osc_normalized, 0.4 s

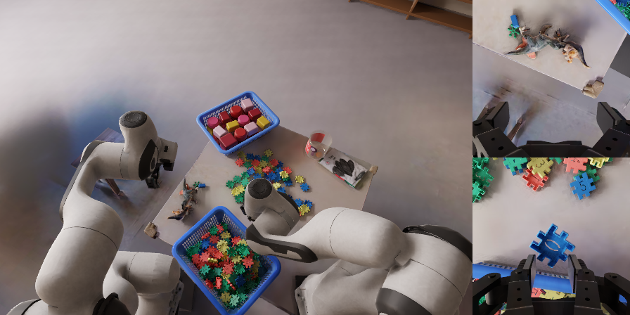R 231 -52 151, 3 -4 -100, -54 -84 1, 32. L 333 306 309, 2 2 -100, -100 4 -2, 85. Camera -119 24 1217, 51 1 -86, 4 -100 1

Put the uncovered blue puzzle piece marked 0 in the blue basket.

[-0.532, 0.311, -0.038, 0.029, 0.046, -0.005, 0.99, 0.000, 0.000, 0.000, 0.000, 0.000, 0.000, -1.00]
